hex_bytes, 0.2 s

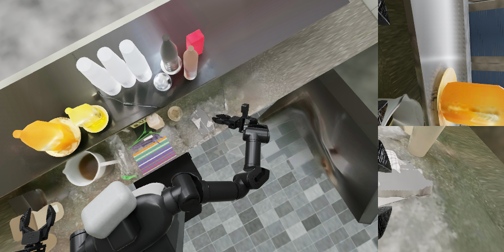R 172 1185 200, -77 55 33, 64 65 41, 45. L -733 940 -278, -15 26 95, 99 0 16, 92. Camera 1254, 0 99 12, 100 0 0

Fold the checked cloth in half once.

8F471068D7F67FE7FA5A6800800800800800800000
